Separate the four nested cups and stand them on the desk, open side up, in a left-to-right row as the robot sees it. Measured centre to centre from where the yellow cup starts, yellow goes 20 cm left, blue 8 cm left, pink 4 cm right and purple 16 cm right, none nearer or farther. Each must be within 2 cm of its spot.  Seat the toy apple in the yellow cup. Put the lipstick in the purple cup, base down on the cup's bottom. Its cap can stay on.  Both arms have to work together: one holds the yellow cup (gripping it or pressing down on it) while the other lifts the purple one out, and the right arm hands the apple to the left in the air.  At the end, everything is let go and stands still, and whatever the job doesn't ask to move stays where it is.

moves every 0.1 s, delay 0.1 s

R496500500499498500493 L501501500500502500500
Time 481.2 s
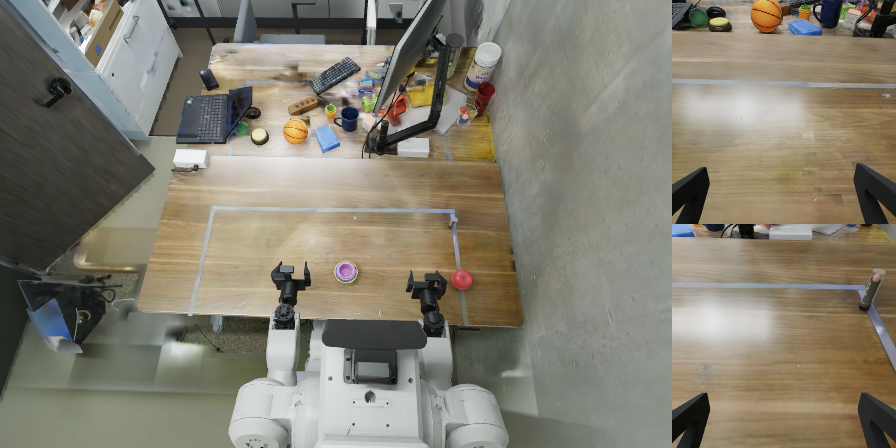C567 R576824341503539592600500497089e566808183 L457818348504534594600497497089e457809188

R489499501499494500493 L502502499500503500500
R481498502498488498500 L505504499500508501500
R476496503498484497500 L507507499499511501500
R471495503497482497500 L507509499499514502500
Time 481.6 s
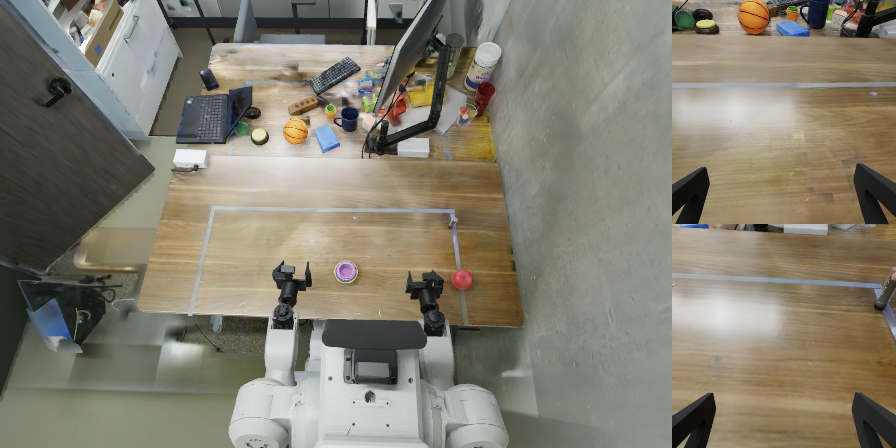C567 R572825341495542591600499506082e571808184 L460818348512534593599496489089e453809188

R471495504497481496500 L508509499500515502500
R470495504497480496500 L509508499500516501500
R472495504497481496500 L508508500500516501500
R472495503497481496500 L508508500500515502500
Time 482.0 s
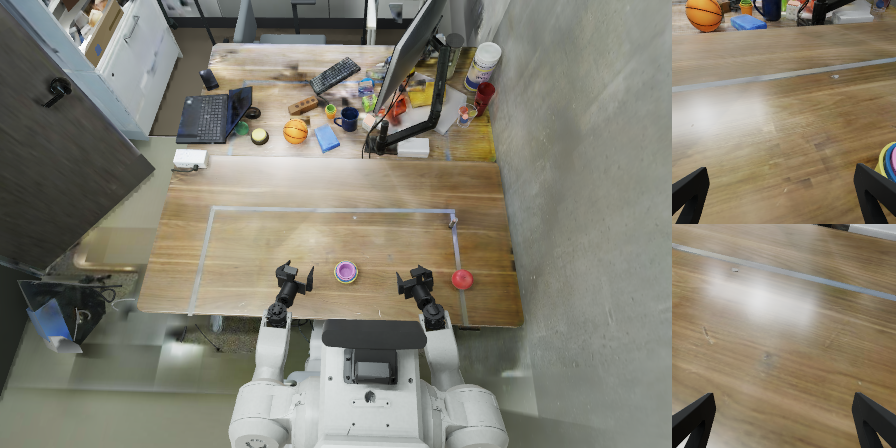C567 R560824343474547584595496532082e585809190 L465821347532534588594496467089e440808190

R470496503497480496500 L508508500500515502500
R472496503497481496500 L509507500500516502500
R474496504497481496500 L509508500500516502500
R473496504497481496500 L508508501500516502500
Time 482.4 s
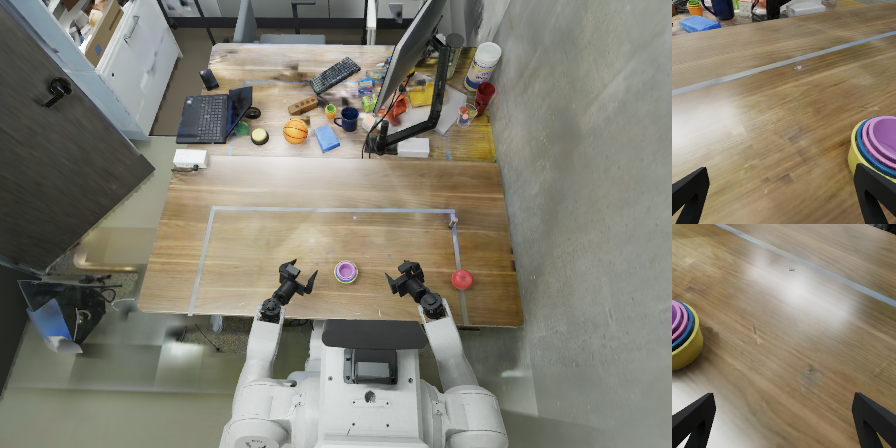C567 R549822344457552574584495553082e598809199 L468824346549534581586498449089e429807194

R473496504497481496500 L508508500500516501500
R474495505497481496500 L508507501500515501500
R474495505497481496500 L508507501500515502500
R475495505497481496500 L509507501500516502500
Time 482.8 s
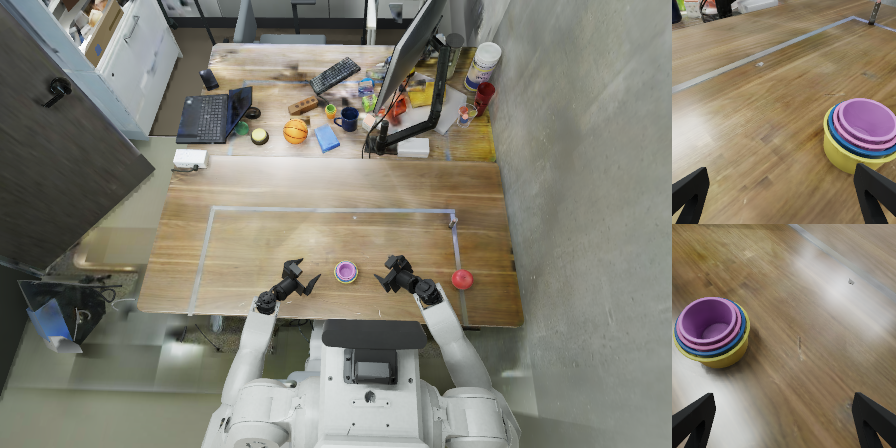C567 R536821345440559554564495577082e610808217 L474827345567535566570498429089e417806203

R475495506497481496500 L508507501500516501500
R475495506497482496500 L506507502501515501500
R474495506497481496500e512489554 L507507502501515502500
R473495505497480496500e508488556 L508507501500515502500
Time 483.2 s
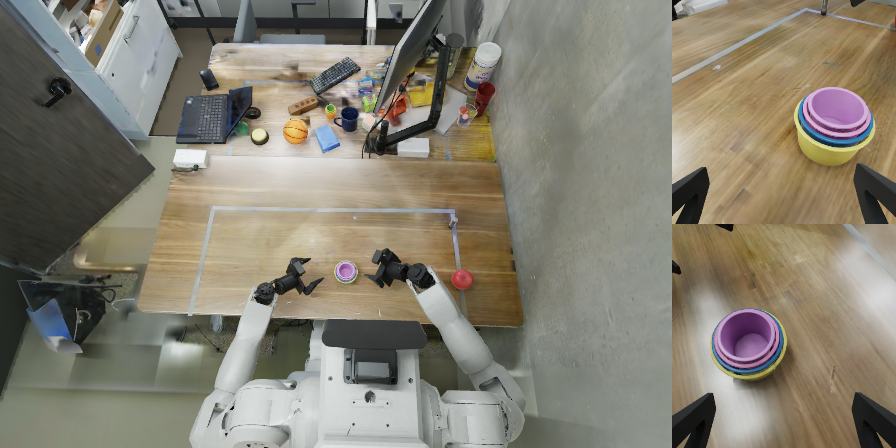C567 R525820346431564534542498590082e617806236 L478830344580535548552499415089e410805213

R473495505497479496500e504487558 L508506502500515501500
R471494506497478496500e498487559 L507506503501515501500
R471494506497479496500e494487557 L506505503501514501500
R479495506498485497500e493490543 L502503504500509501500
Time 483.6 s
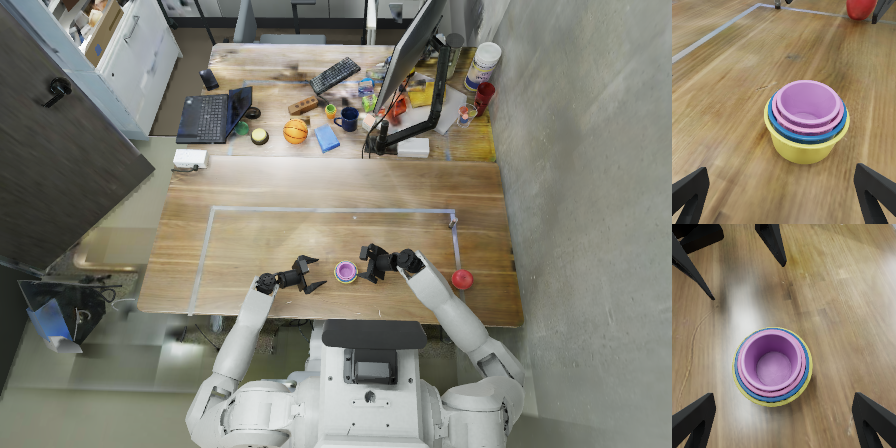C567 R515820346428568514520501598082e618802253 L483833343589535529531499405089e406804223

R485501506499489497500e493493530 L501502504500507501500
R489506504500493499500 L503503501500507501500
R492511499499495499500 L504505499500506501500
R494513495498495499500 L502502501501505501500
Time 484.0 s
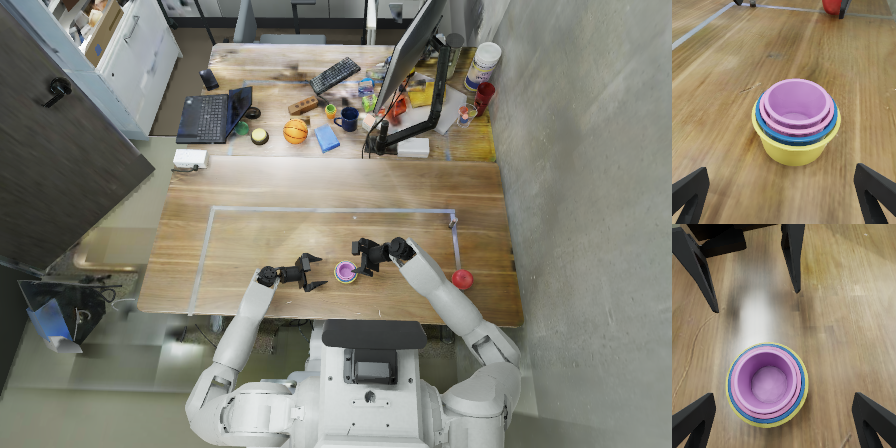C567 R510820349429570504507501600082e616800264 L485834344591536519521499402089e404804230

R496509496499497500500 L500502501500503501500
R498506498 L499502501500502501500
R499508498 L499502500
R499509498 L500503499500502501500
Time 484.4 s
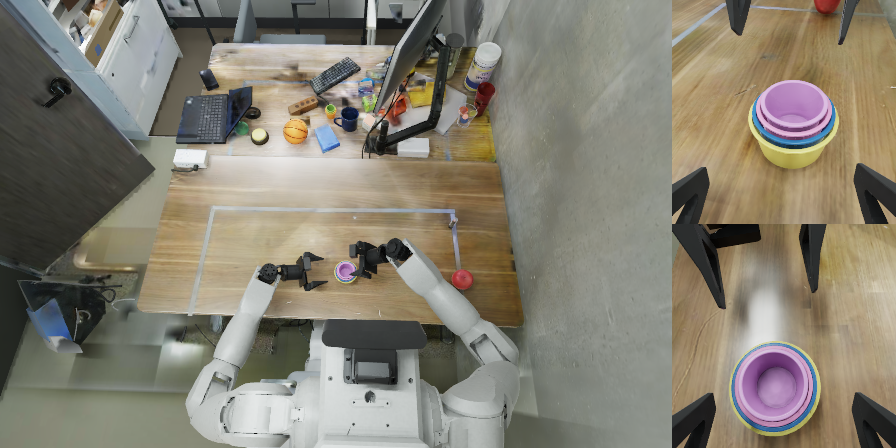C567 R509824348429571501504503600082e615800265 L486834344592536516517500401089e404804232

R499509497 L500502500
R499506496
R498503496
R498502496
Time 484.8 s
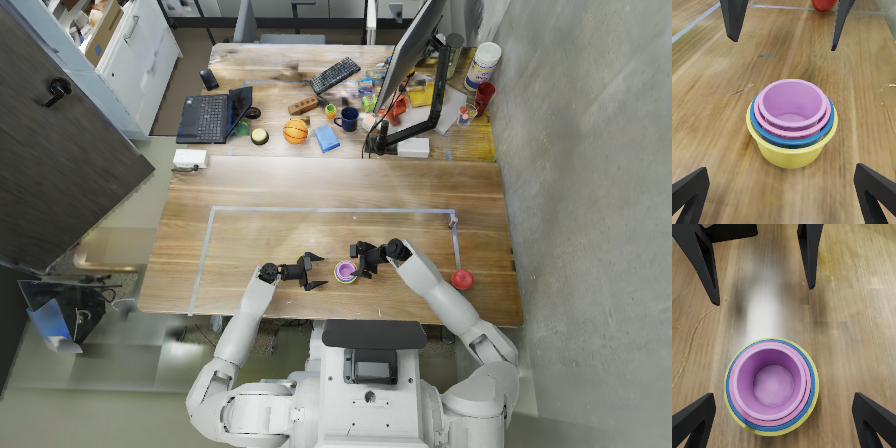C567 R509826349429571501504503600082e615801264 L486835344592537514515500401089e404804233

R498502497
R499502497
R499502497
R499501498
R500501498
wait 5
R497501499 L505505500
R494503497 L510509499
R487507494 L518515499500501499500
R481509491 L525519500
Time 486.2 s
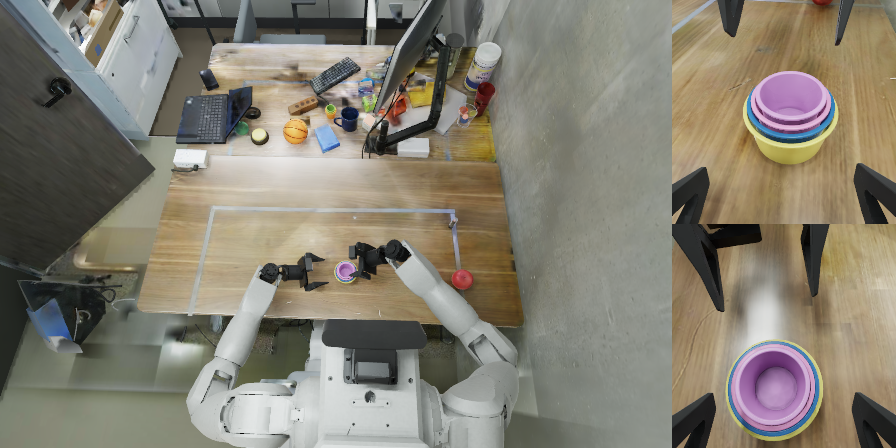C567 R508827348429571501504503600082e614801264 L487838344592538513514500401089e405804233

R484513492 L528519502
R490514495 L526515502
R496512499 L518509502
R499509500 L515507503
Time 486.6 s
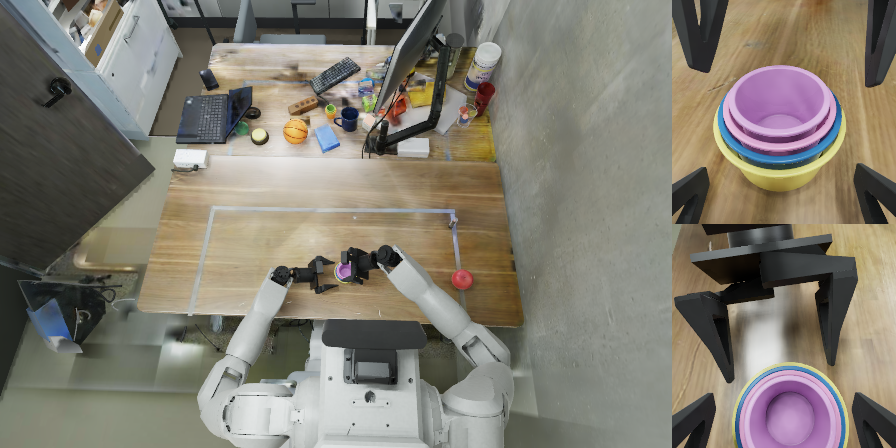C567 R501832344429570499503503600082e610803263 L496845343592537512513500401089e411807235

R500507501 L514506503
R501506501 L513504504
R501506501 L513503502
R500504501 L509502502
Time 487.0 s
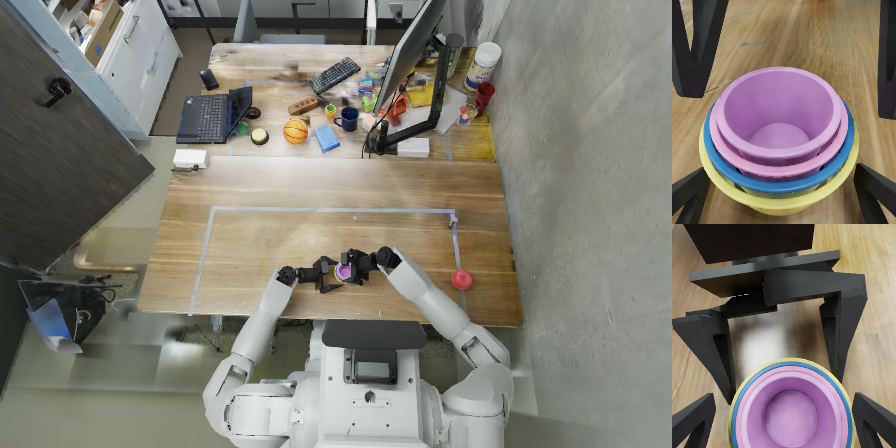C567 R502835344429571500503503600082e610804262 L500848344592537513514500401089e415809236

R500504502 L508502502
R500503501 L509502502
R500503501 L510502501
R500503501 L511502501
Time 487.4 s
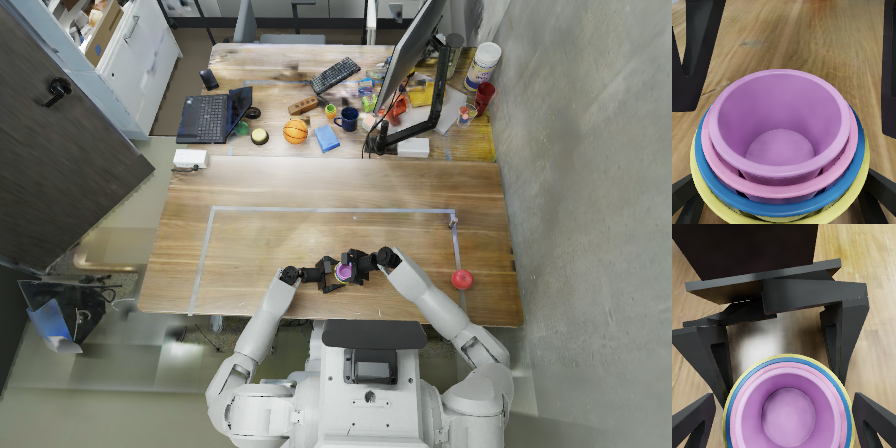C567 R502836345429571500503503600082e610804262 L502849344592537513514500401089e416810237

R500502501 L507501501
L504500501500500499482
L502499501500500499482
L502499501500499500490
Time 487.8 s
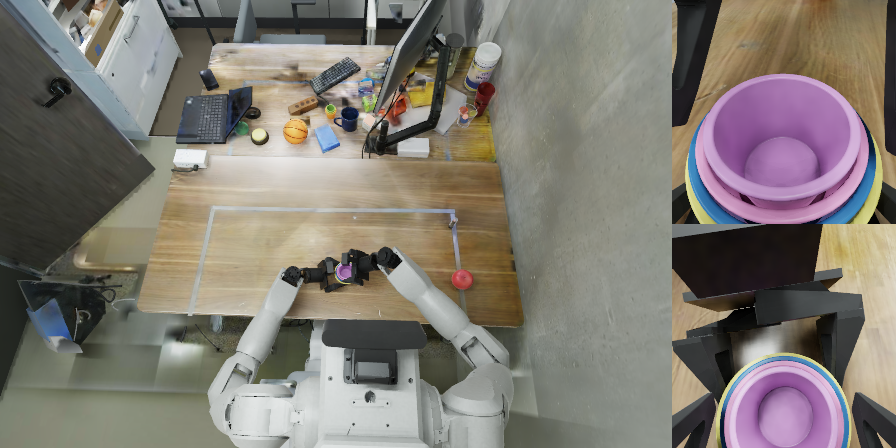C567 R502837345429571500503503600082e610804261 L505849344592537513513500401080e417810237

L502499501500499500492
L502500500499500499492
L502500501499500500492
hold
hold
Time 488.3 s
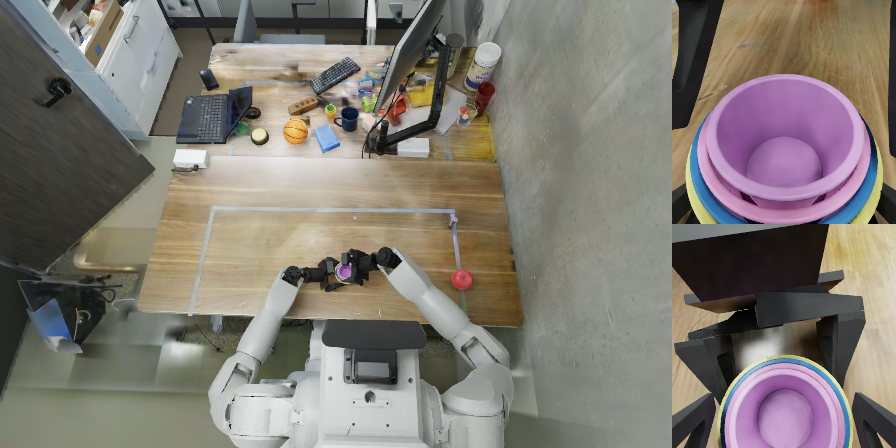C567 R502837345429571500503503600082e609804261 L505849345592537513514500401079e418810237

hold
hold
R500500500499500500467
R500500500499500500467
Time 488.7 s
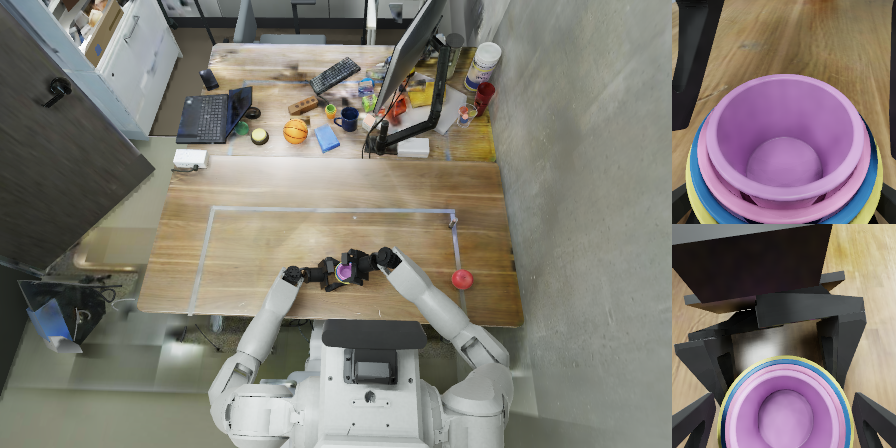C567 R502837345429571500503503600075e609804261 L505849345592537513514500401079e418810237

R500500500500499500481
R500500500500500500492
R500500500500500500492
R500500500500500500492
R500493500
R500487500
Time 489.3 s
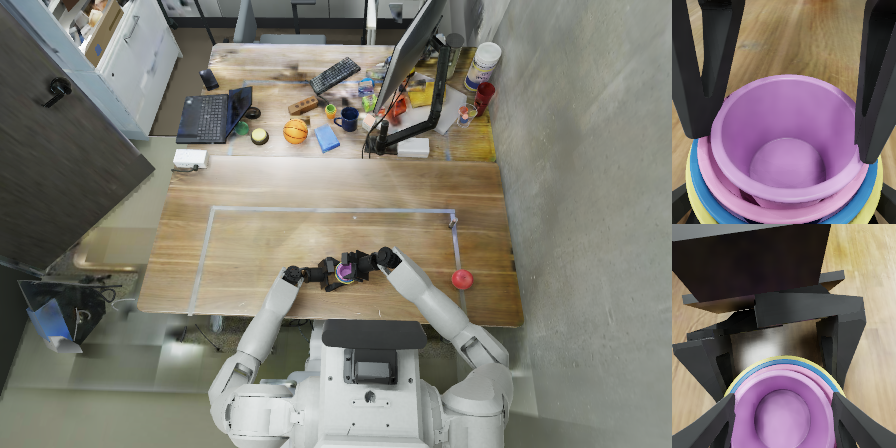C567 R502837345429571500504503600057e609804262 L505849345592537513514500401079e418810237

R500474500
R500462500
R501465502
R502475504
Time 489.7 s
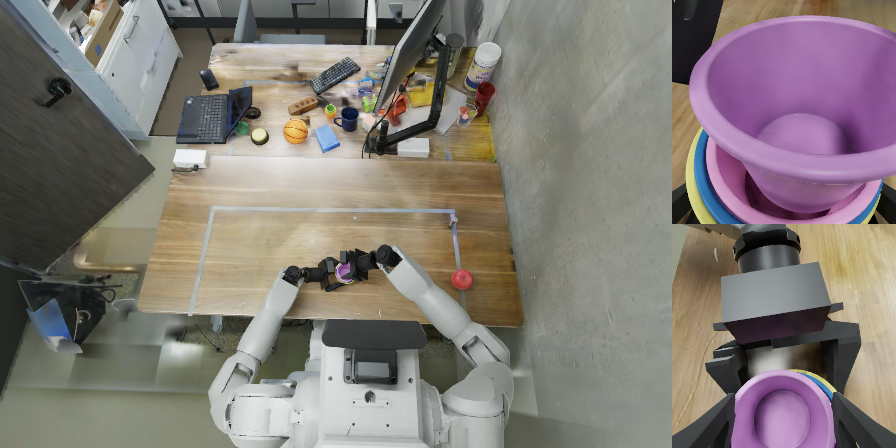C567 R501827344429570499503504600057e610803263 L505849345592537513514500401079e418810237

R501490501
R501498499
R500501498
R501501498
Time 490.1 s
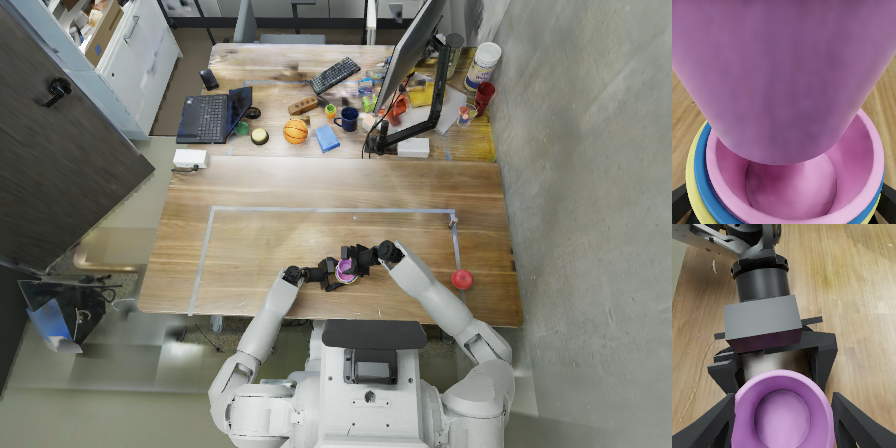C567 R502822346429570501504502600057e611802265 L505849345592537513514500401079e418810237

hold
hold
hold
hold
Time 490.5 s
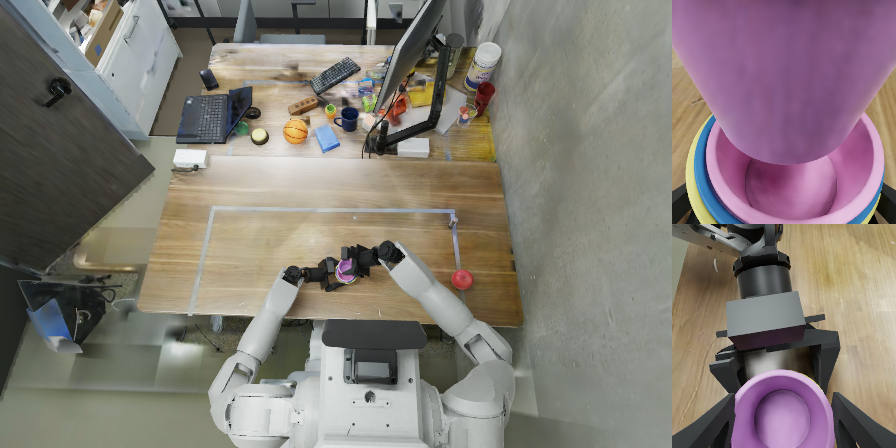C567 R502822345429571501504503600057e611802265 L505849345592537513514500401079e418810237

R506499501500502500490
R512500501500505500490
R524502500500509500490
R534503501500513499490
R537504499499514499490
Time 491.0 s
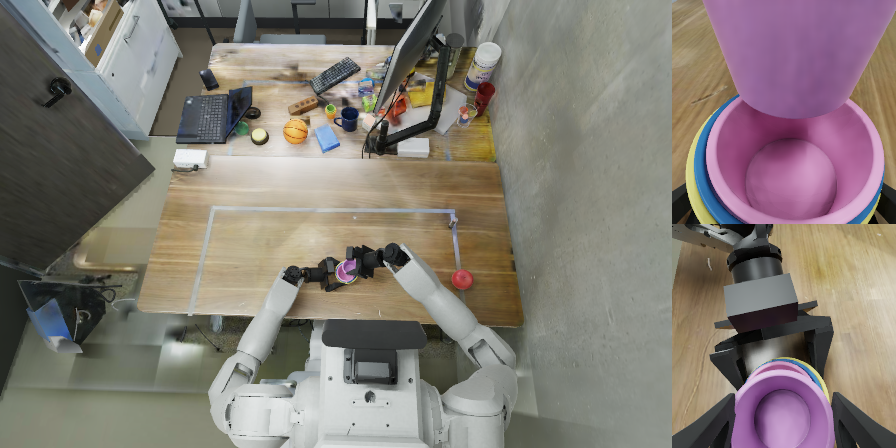C567 R508821346429570507512503599057e614802260 L505849345592537513514500401079e418810237

R536505497499514499490
R534508496499513500490
R533512496499512500490
R532518497499512499490
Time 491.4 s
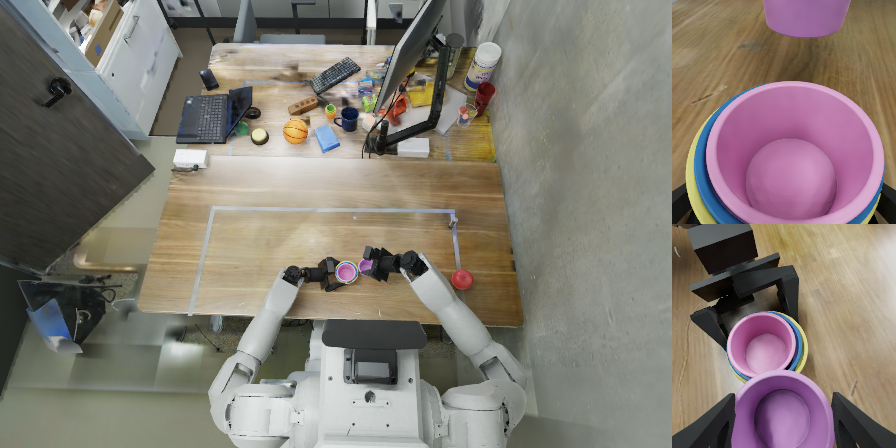C567 R522822346432570520532503595057e620803247 L505849345592537513514500401079e418810237

R530521497499512499490
R527525497499511500490
R525527496499510500490
R522528497499509500490
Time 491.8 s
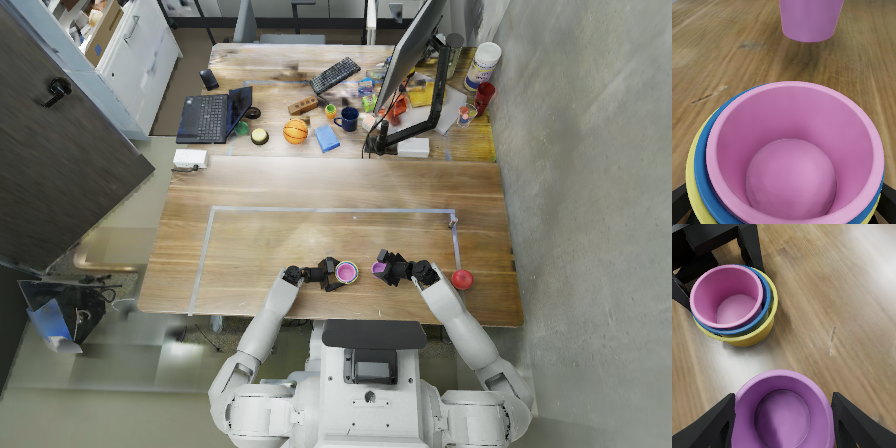C567 R535830346437571531547503588057e621804235 L505849345592537513514500401079e418810237

R521528498500508500490
R511522498500505501490
R504517498
R500508501500501500514
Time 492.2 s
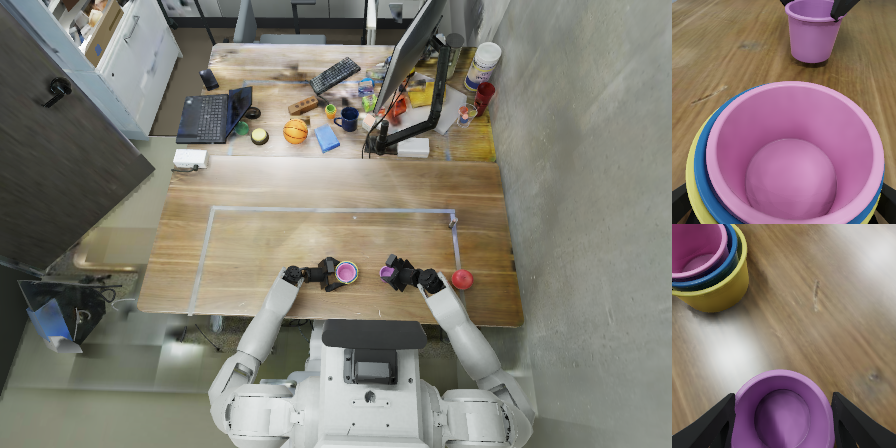C567 R542840344440571536555504583057e620804226 L505849345592537513514500401079e418810237

R500502503501501500514
R500500502500501500510
hold
hold
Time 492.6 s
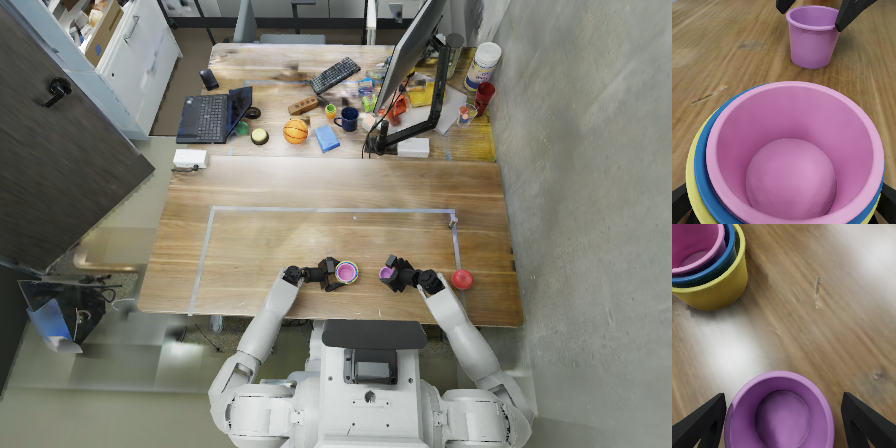C567 R542841345440571536555504583069e620805226 L505849345592537513514500401079e418810237

hold
R498495502501500500520
R494489501501500500520
R485484501500497500511
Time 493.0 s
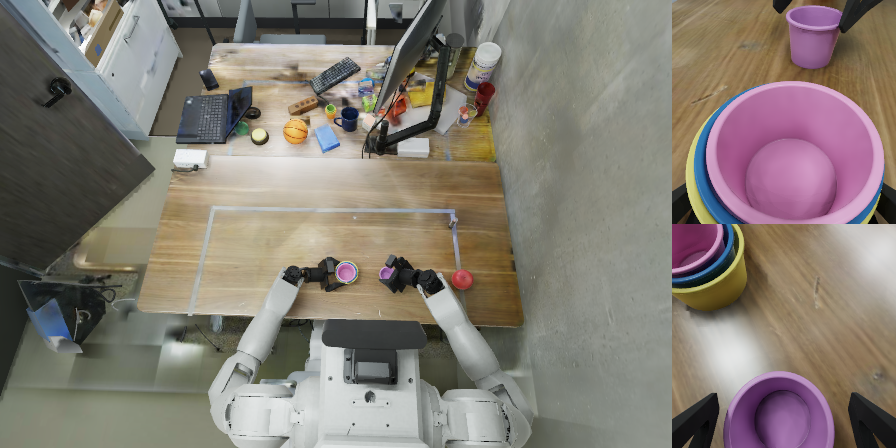C567 R542840345440571537556504583082e619805227 L505849345592537513514500401079e418810237

R476480501501493500500
R470484502501489500500
R469489503501487500500
R469493504501486500500
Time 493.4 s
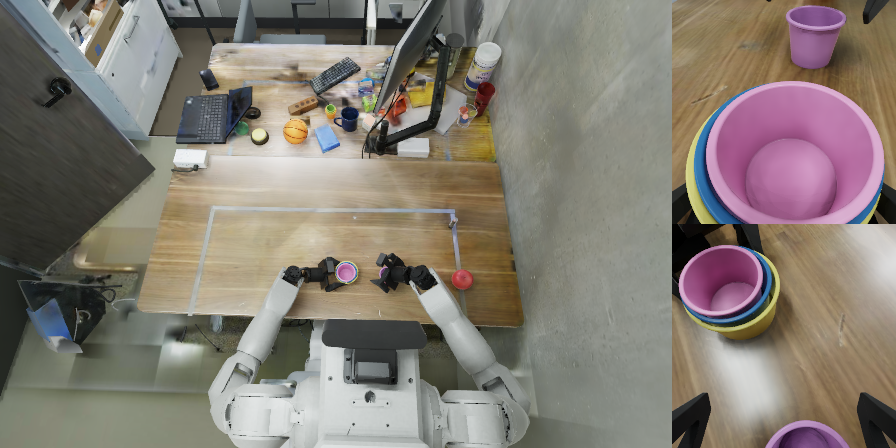C567 R531835344436571530546504589088e619805234 L505849345592537513514500401079e418810237

R471494505501486500500
R471494505502487500500
R469493505502487500500
R467494503501486500500
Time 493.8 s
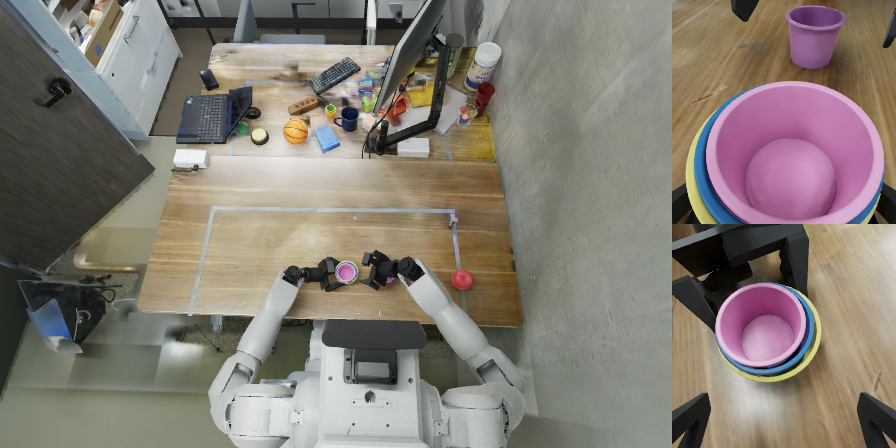C567 R519834344432571517527504596088e617804246 L505849345592537513514500401079e418810237

R468494504501486500500
R481493506501492500500
R485495506501494500500
R484499501500492500500
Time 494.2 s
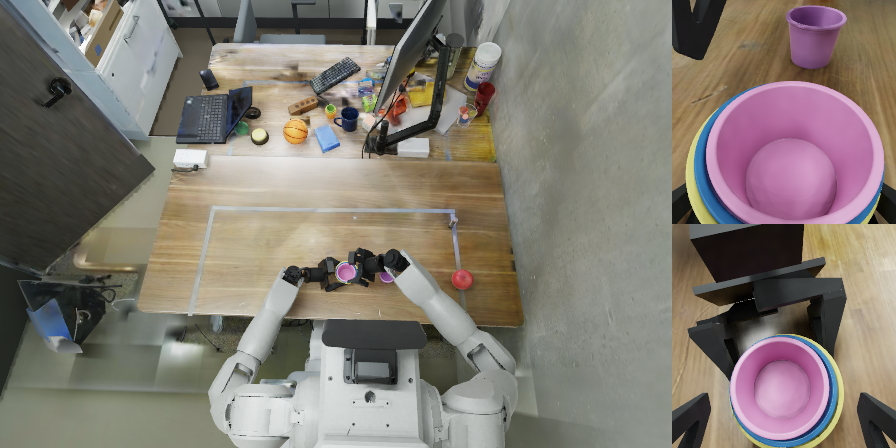C567 R508833345430571506512504599088e613804257 L505849345592537513514500401079e418810237

R484501501501493500500
R490502503501497500500
R495506501
R498509500
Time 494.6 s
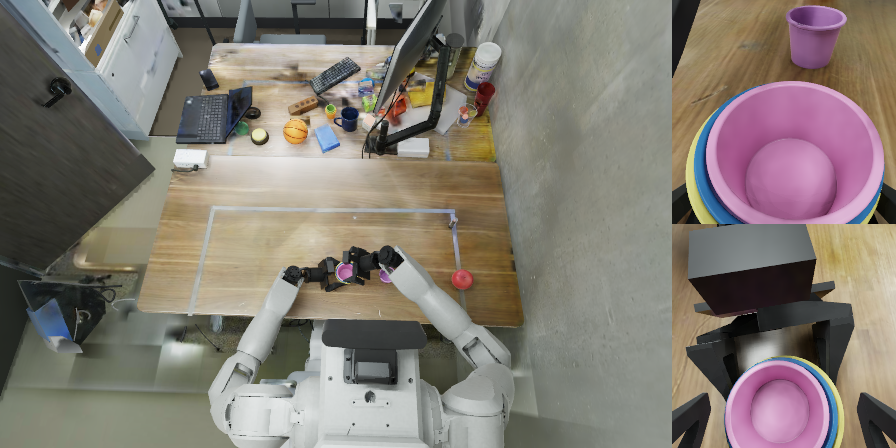C567 R503833345429571501505503600088e610804261 L505849345592537513514500401079e418810237

R499510499500499500500
R500508499
R500508500
R499508500
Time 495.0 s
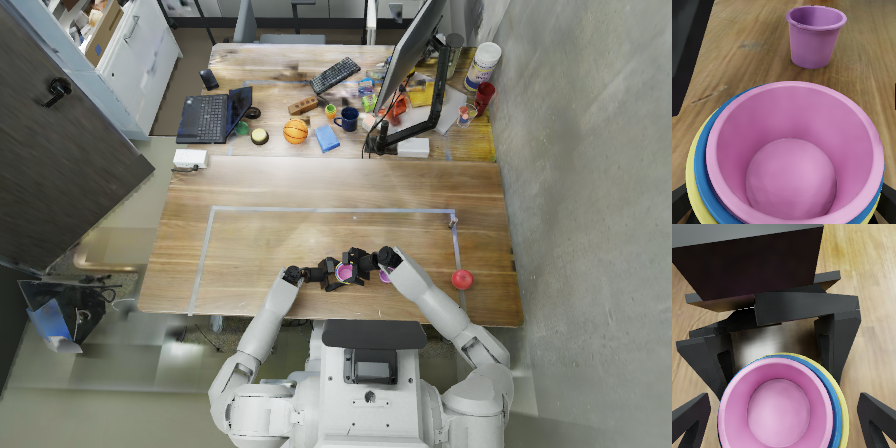C567 R503836345430571500504503600088e610804261 L505849345592537513514500401079e418810237

R499507499
R499504498
R500502499
hold
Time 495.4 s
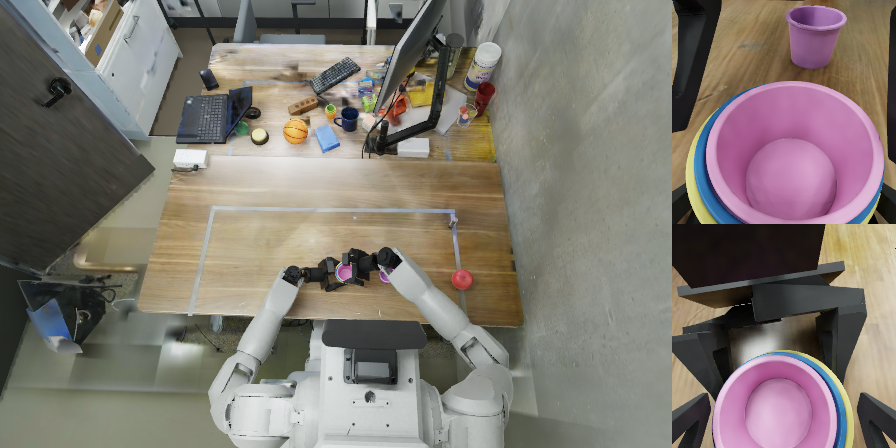C567 R503838345430571500504503600088e609804261 L505849345592537513514500401079e418810237

hold
R500500497
R500500494
R500501495500500500470
R500500497500500500470
R501500500500500500483
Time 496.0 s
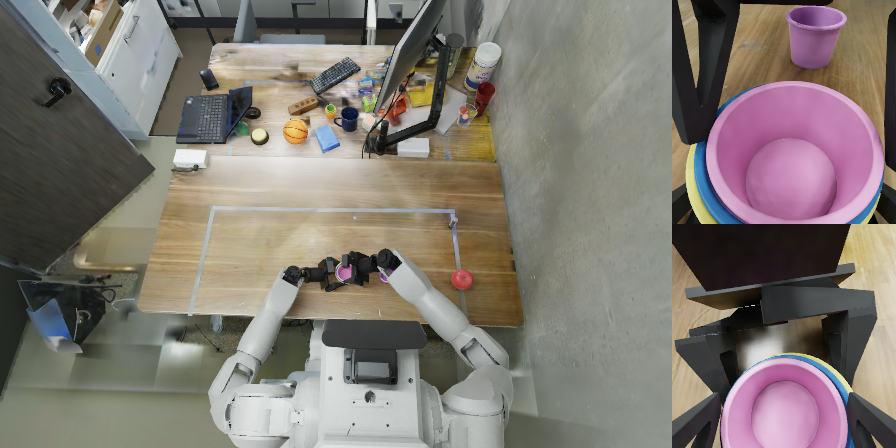C567 R502839344429571500503503600071e609805260 L505849345592537513514500401079e418810237

R501500500500500500492
R501500499500500500492
R501500499499500500492
R500494499
R500487500
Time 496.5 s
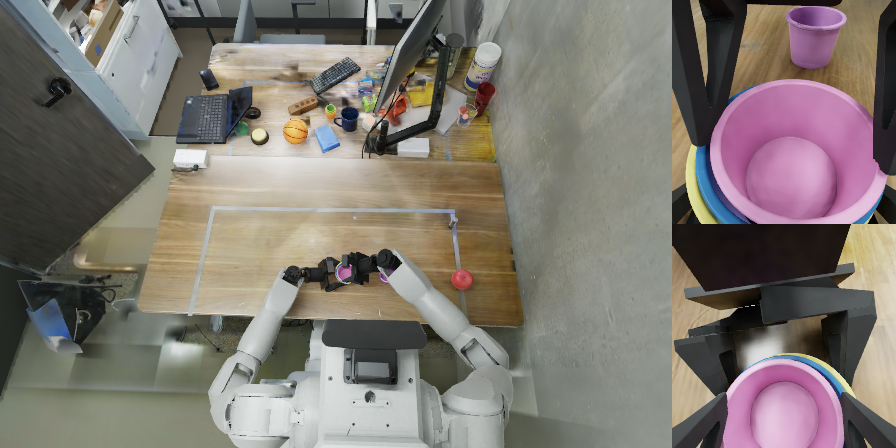C567 R502838344429571501504503600066e609805260 L505849345592537513514500401079e418810237

R500472500
R500461499
R499464500
R500475501
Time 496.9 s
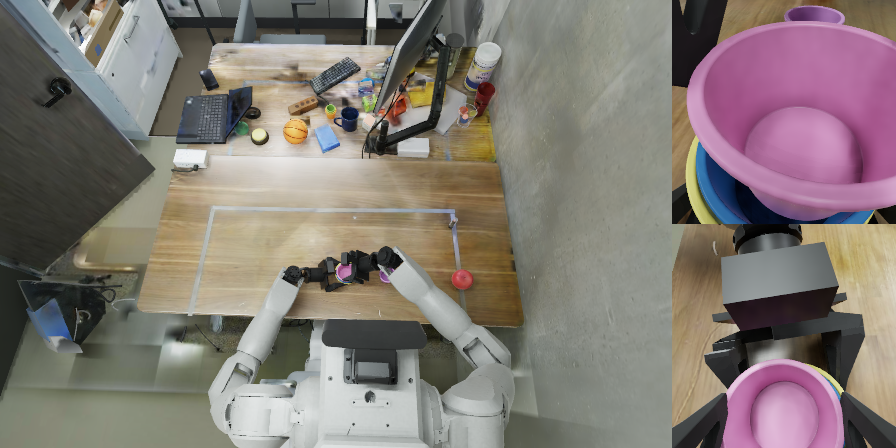C567 R502831343430571500504504600066e611804261 L505849344592537512513499401079e418810237

R501490501
R501498500
hold
hold
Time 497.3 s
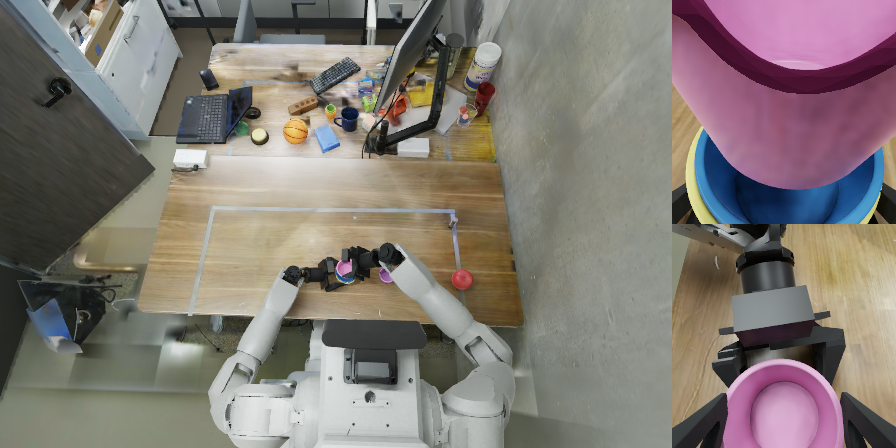C567 R502823344429571501504502600066e611803263 L505849345592537512514500401079e418810237

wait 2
L493499499
L486498499
R506500500 L475499499
R513500501 L465498500
R522505502 L461501499
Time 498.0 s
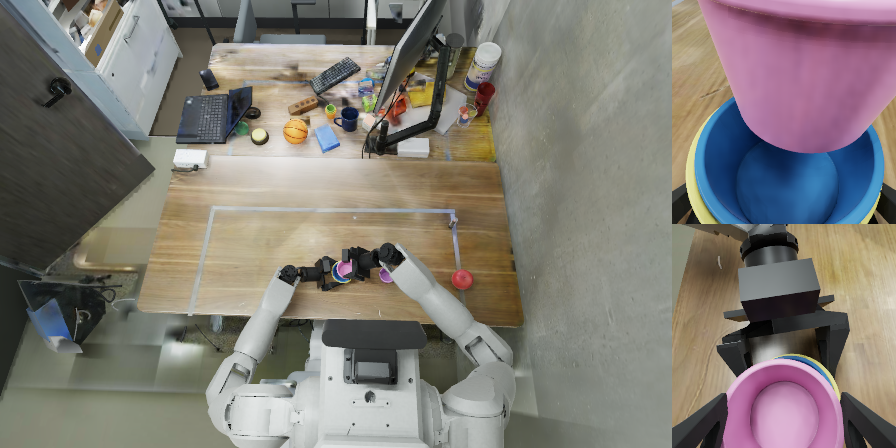C567 R503824344429571500503504600066e612802263 L500848345592536512514500401079e415809237

R527511503501500500490 L462503498
R520522502 L470506497
R511531500 L477506497
R504532500 L489503498
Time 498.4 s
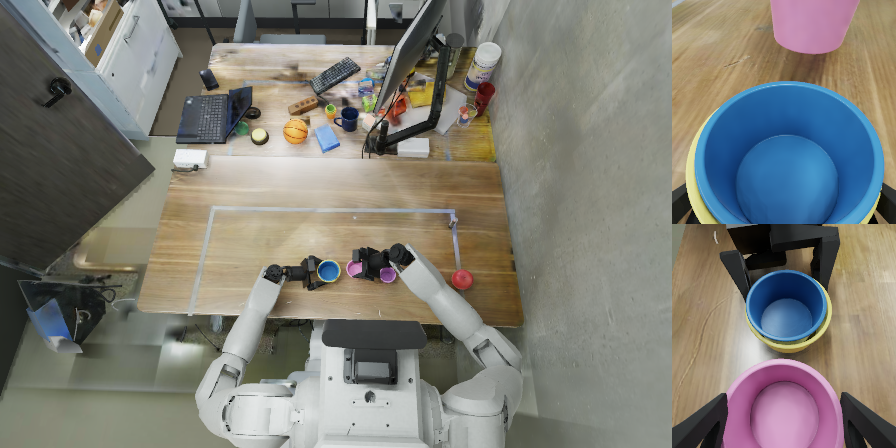C567 R511827345429570501503502600066e617801260 L488848346592537513514500401079e410807236

R498530498 L496501498
R497522499
R498514500 L499501498
R499507501501500500514
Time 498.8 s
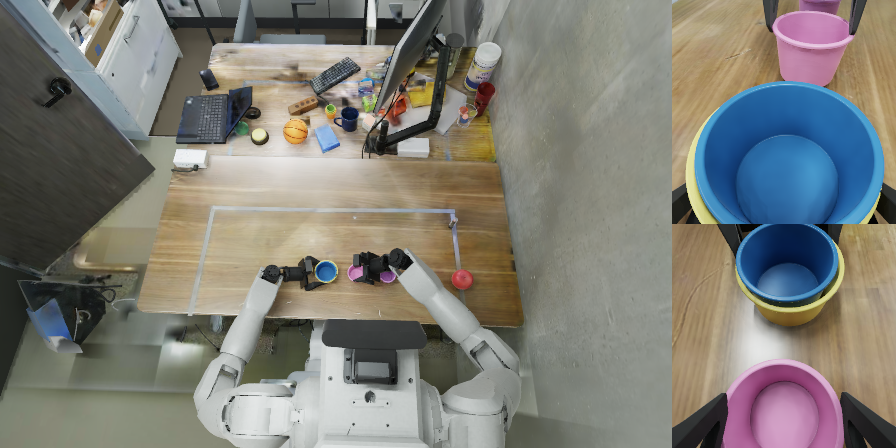C567 R512840344430571500503504600066e616802258 L485849346592537513514500401079e409806236

R499502501501500500513
R499499502501500500510
hold
hold
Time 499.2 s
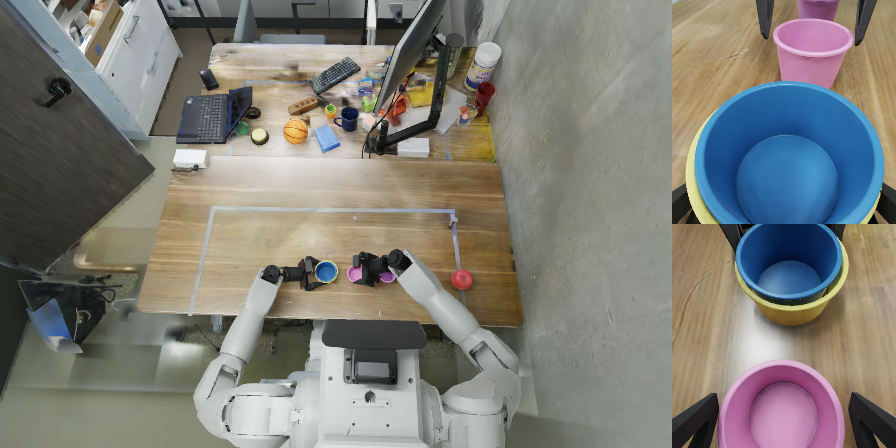C567 R512841344429571500503503600078e615803257 L485849345592537513514500401079e409806236

hold
R496494501500500500512
R493488501500500500512
R483483500500500500507
R473479500
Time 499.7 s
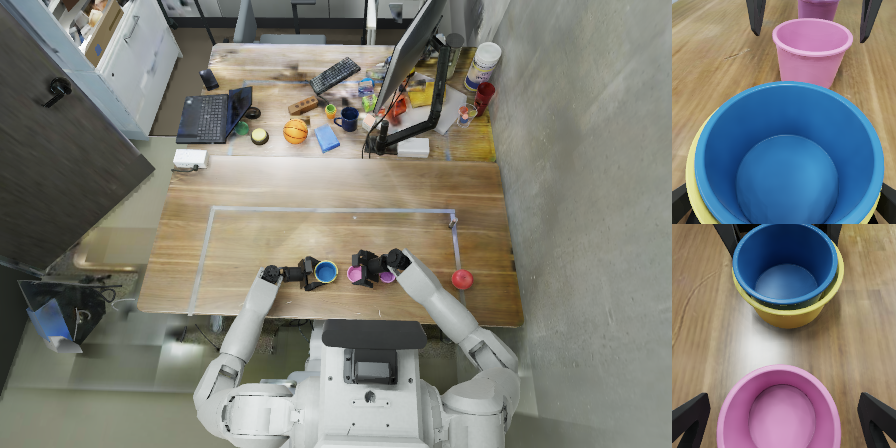C567 R511839345430571500504504600089e614803258 L485849345592537513514500401079e408806236

R464485499
R462491499
R462495499
R464496501
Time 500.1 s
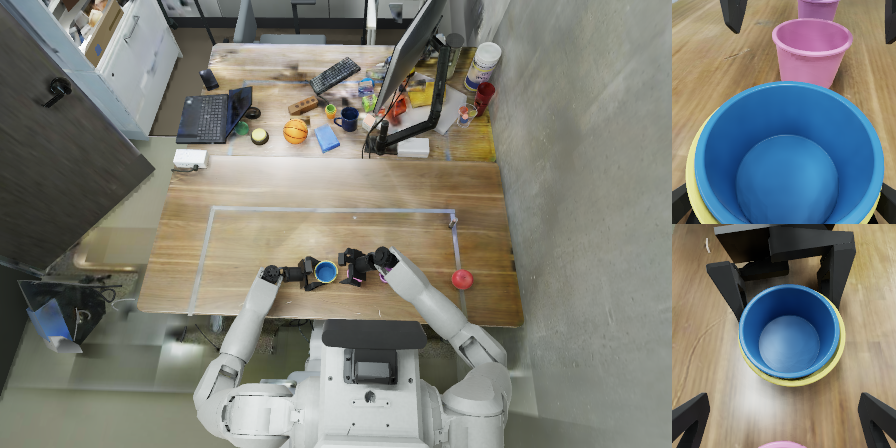C567 R498834344430571500503503600089e607805263 L485849345592537513514500401079e408806236

R478496502
R481496501
R482499501
R481499502
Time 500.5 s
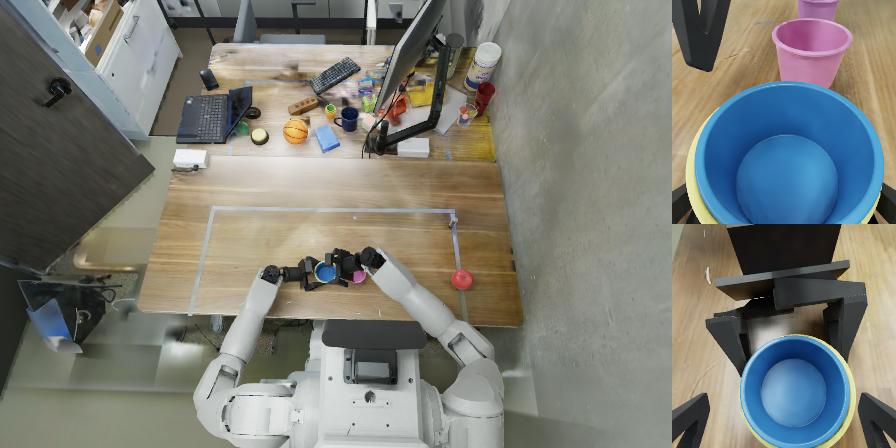C567 R487834344429571499502504600089e599807265 L485849345592537513514500401079e408806236

R487497502
R492503499
R497509500e494504495
R499511501
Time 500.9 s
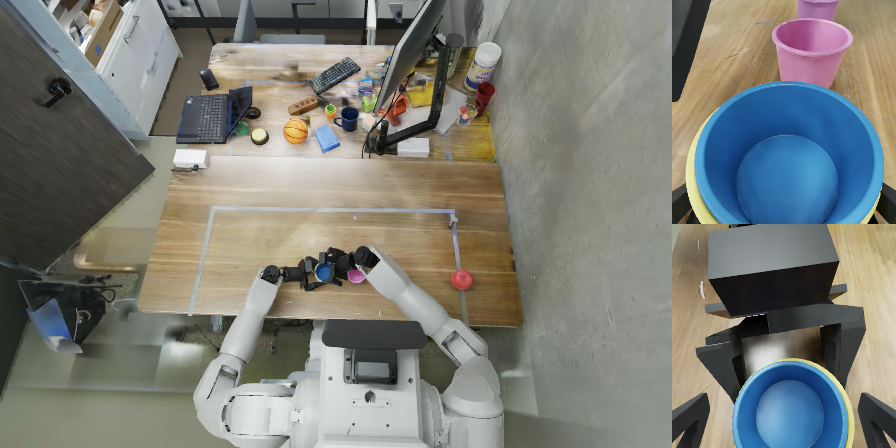C567 R483834344429571500503503600089e596808267 L485849345592537513514500401079e408806236

R498511498
R497506498
R498506499
R499507499
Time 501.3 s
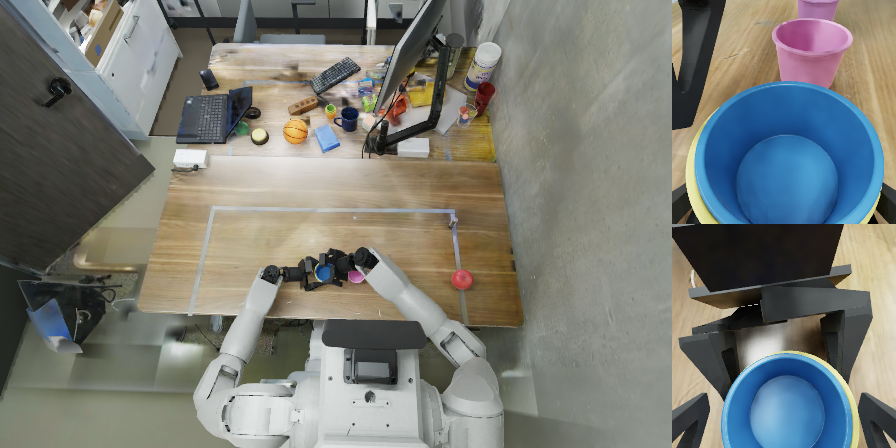C567 R483837345430571500503503600089e594808266 L485849345592537513514500401079e408806236

R500508500
R501505499
R500501500
hold
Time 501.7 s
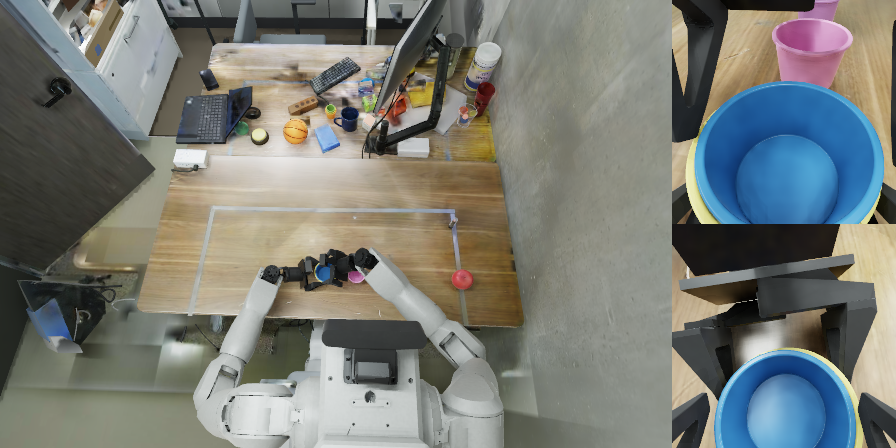C567 R483840345429571500503503600089e594809265 L485849345592537513514500401079e408806236

hold
R500500500501500500478
R500500500501500500478
R500501499500500500489
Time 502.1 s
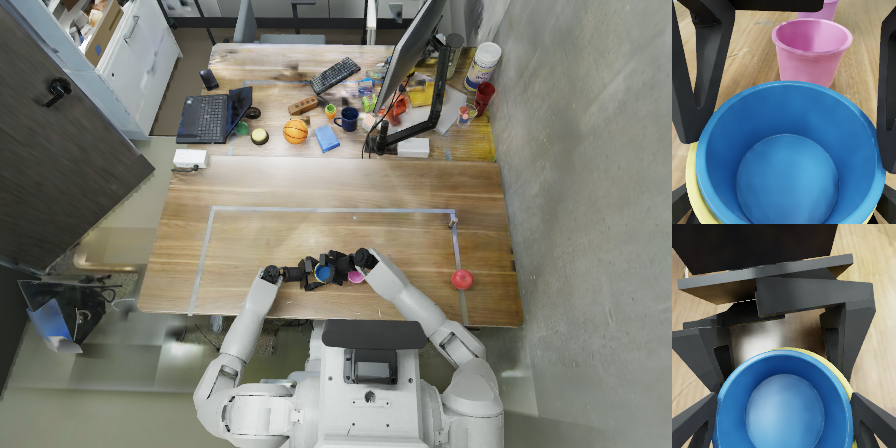C567 R483840345430571500503503600077e594809265 L485849345592537512514500401079e408806236

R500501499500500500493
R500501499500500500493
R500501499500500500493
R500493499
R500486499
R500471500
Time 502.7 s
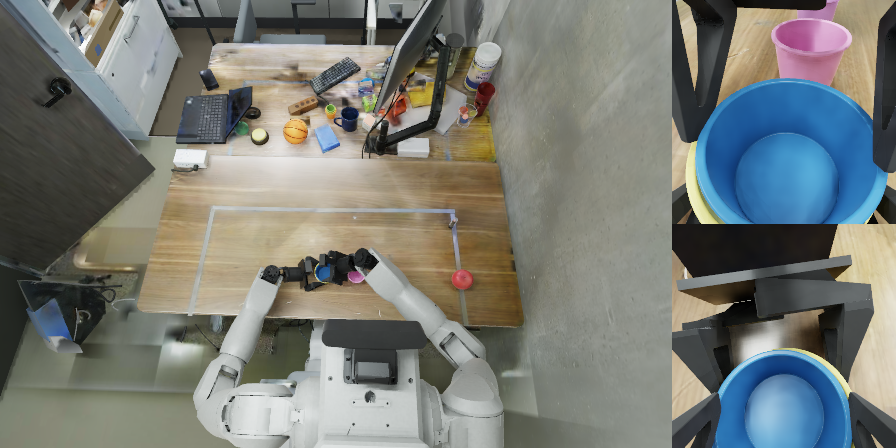C567 R483839345430571501504502600075e594808265 L485849345592537512513500401079e408806236

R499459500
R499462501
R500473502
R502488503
